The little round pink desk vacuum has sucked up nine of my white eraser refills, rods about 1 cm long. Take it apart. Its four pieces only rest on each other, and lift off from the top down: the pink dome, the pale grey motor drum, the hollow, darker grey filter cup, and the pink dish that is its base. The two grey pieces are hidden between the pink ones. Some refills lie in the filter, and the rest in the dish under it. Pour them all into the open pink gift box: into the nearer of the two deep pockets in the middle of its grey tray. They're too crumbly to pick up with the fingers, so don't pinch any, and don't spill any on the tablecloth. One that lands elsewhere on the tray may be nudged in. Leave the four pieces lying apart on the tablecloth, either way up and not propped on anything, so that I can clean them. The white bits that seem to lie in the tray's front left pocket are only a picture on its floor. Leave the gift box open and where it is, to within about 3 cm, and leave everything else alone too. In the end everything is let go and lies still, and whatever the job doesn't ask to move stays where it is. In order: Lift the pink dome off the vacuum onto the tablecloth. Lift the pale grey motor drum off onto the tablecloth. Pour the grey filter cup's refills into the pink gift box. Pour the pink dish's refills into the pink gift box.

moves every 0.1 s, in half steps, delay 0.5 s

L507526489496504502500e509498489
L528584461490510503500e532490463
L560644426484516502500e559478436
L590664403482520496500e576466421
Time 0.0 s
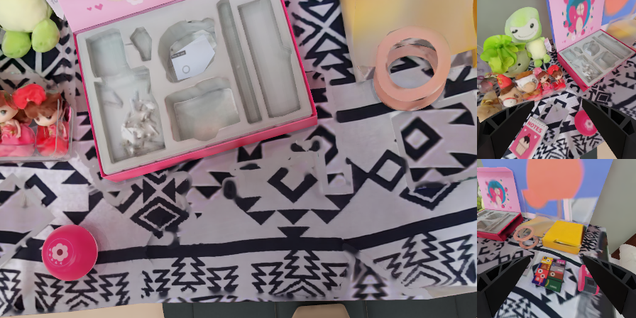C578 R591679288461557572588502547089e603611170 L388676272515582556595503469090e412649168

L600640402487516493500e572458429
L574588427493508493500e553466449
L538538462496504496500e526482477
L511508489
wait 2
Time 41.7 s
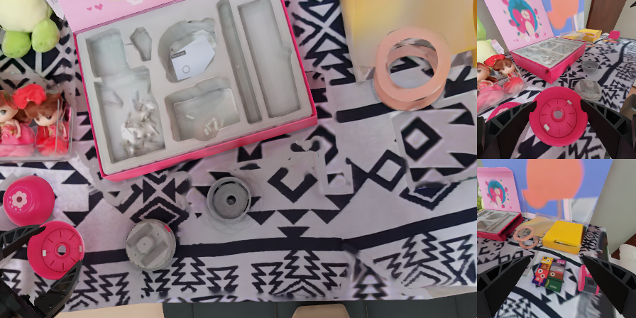C578 R591679288461557572588502547089e603611170 L409711255553553566578500437081e418642156

hold
hold
hold
hold
L506500505502502500490e498504504
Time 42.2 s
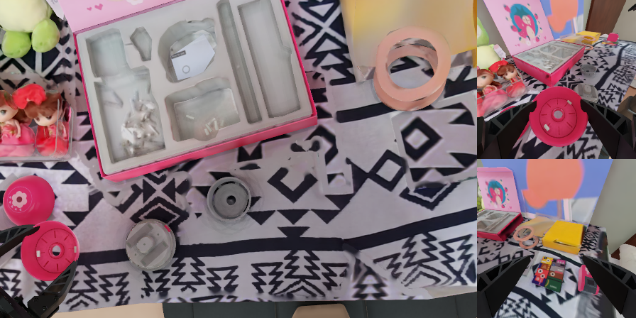C578 R591679288461557572588502547089e603611170 L409706255553553566578500437081e418640155

L522500520504508498490e495514512
L546502543508516499490e489528527
L566500565514524499490e484540543
L584494581520532500490e480550558
L599488592522540502490e476556574
L609482597526546505490e473556588
L613474598529550509490e470552599
L613470594531554513490e467544609
L608466587532556519490e466536617
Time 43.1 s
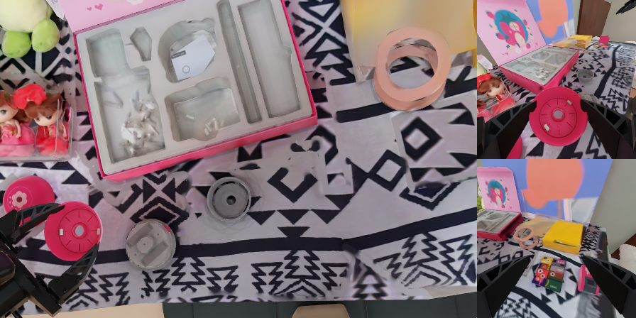C578 R591679288461557572588502547089e603611170 L419707263562548562569504428081e417645161

L596466580534556526490e465524623
L581466573535556530490e467510623
L562470565535554536490e467498623
L542476561532550539490e468484617
L524480557530546541490e469474609
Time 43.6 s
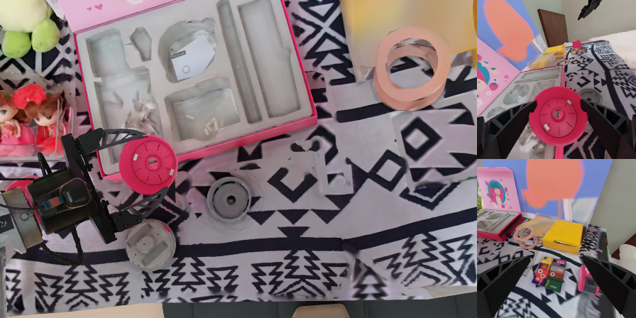C578 R591679288461557572588502547089e603611170 L447703284581542540532526409081e410657182

L505482555530542541490e472466600
L489484551528536541490e475460586
L477486548522530538490e477460572
L472486543519524534490e482460560
L470486539517518530490e483466547
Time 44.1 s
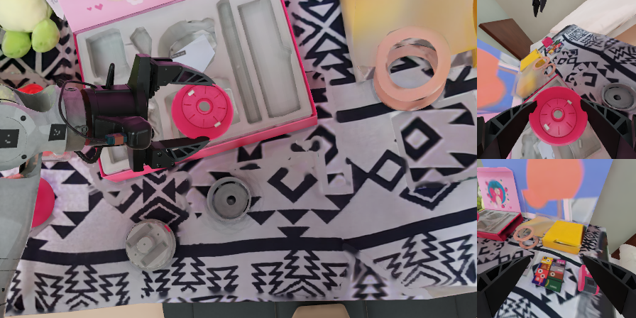C578 R591679288461557572588502547089e603611170 L465697299580559514477551417081e403658210

L475490530514512522490e487472531
L482494518507506513490e492482517
L491496509503502506490e497492508
L494500503
hold
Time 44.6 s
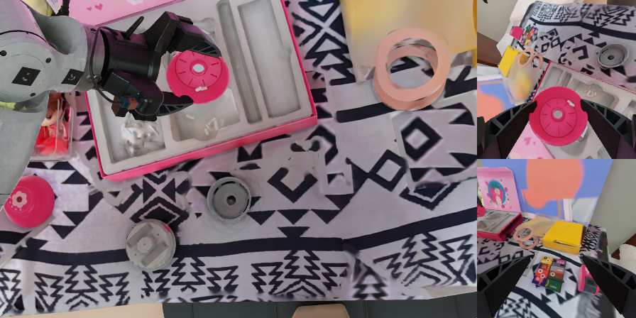C578 R591679288461557572588502547089e603611170 L462695309560579508440552440081e397649229

hold
hold
hold
hold
hold
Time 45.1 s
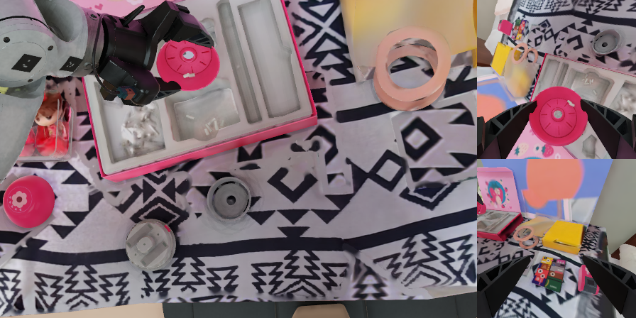C578 R591679288461557572588502547089e603611170 L459694312554584509433549445081e396646232

hold
L502506498514506501490
L503512494528510505490
L503518488532510505490
L503520486534510505490e480496444
L502522484534510503490e480494442
L500524480532512503490
L500526480530512503490
L500526482532510503490
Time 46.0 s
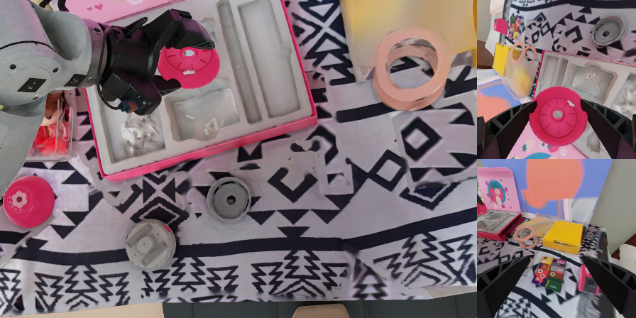C578 R591679288461557572588502547089e603611170 L460695312553583519429555455081e394647227

L500526482532510501490
L500528480530510501490
L497520486516506502490
L497512486518506500490
L499500492530508499490
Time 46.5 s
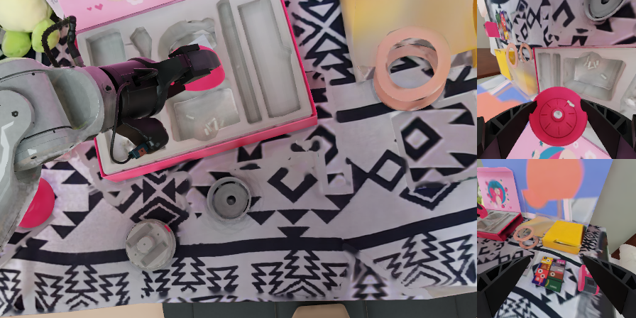C578 R591679288461557572588502547089e603611170 L460699311553575540424563482081e391646214

L498508482532510499490
L498506482532512497490
L494508483530510497490
L494508483530510499490
L496504483532510497490
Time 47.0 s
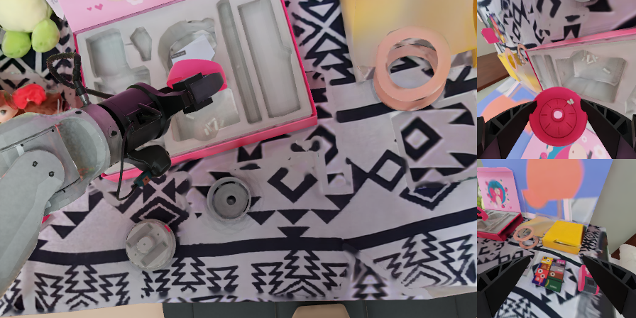C578 R591679288461557572588502547089e603611170 L461702309557563553424565505081e389644204

L495502485533510495490
L493500485531510495490
L495496487531510493490
L497494494517506496490
L496492500
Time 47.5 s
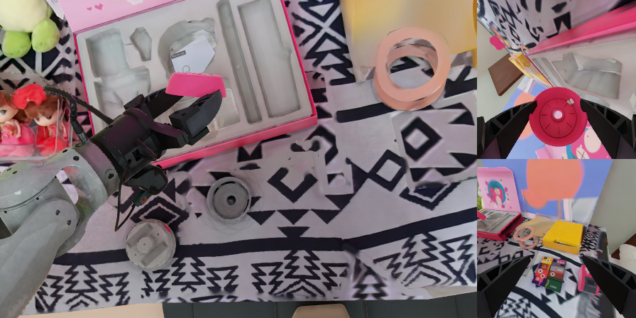C578 R591679288461557572588502547089e603611170 L461701306564542564427560533081e387641198

L498478504
L496474504
L498484502471488473490
L498494502441478446490
L500498500432474435490
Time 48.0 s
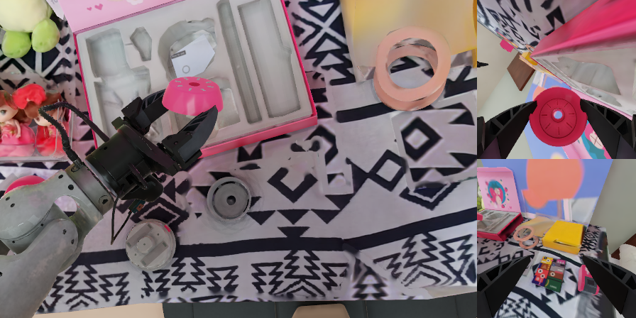C578 R591679288461557572588502547089e603611170 L460700303571524566433554551081e389642196

L500496502434474433490
L500498502432474433490
L498500504432476435490
L498500502432476435490
L498500504432474435490
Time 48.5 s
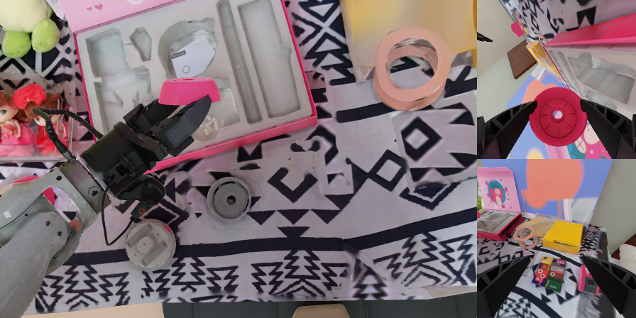C578 R591679288461557572588502547089e603611170 L460696303571525566447581526081e388640194

L498500502432476435490
L500498500432476435490e496496504
L500498502432476435490
L502500500432478435490
L500498500432478435490
